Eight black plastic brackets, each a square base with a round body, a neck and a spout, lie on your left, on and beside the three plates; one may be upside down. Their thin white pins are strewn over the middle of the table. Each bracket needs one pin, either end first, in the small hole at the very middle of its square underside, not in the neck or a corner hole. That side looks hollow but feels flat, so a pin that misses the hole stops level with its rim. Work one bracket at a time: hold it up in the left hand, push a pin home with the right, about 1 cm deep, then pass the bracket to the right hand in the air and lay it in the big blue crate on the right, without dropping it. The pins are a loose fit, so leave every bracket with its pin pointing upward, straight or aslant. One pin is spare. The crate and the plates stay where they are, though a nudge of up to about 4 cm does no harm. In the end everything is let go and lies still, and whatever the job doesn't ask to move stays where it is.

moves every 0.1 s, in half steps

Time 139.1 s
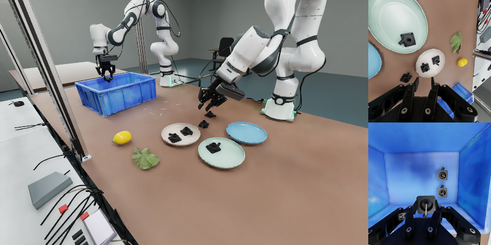C530 R358584554500600498439499421054e443464621 L522582418454587520413460471040e630459464

R478602508 L516536460492494468500
R480612510 L517544450489492463500
R480616510 L520552445489490459500
R482592511 L512546456492492466500
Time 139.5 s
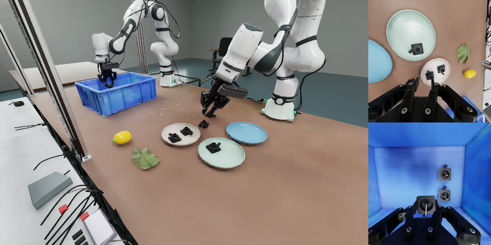C530 R357597554500600498439498421054e441468613 L527586411467594512410473466040e628459463

R482582511 L514552456490490464500
R484572509 L521558455490488457500
R484562507 L525566452489486451500
R484556507 L524572449487484449500
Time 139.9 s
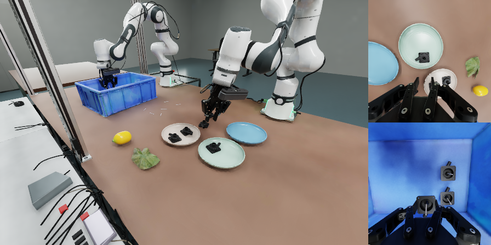C530 R357605554499600499439499421054e440472608 L531592405484599505410488458040e622462460

R484552507 L519582451489488459500
R484546507 L514586456491494470500
R484540507 L513580464494500479500
R484538507 L511572472495504485500
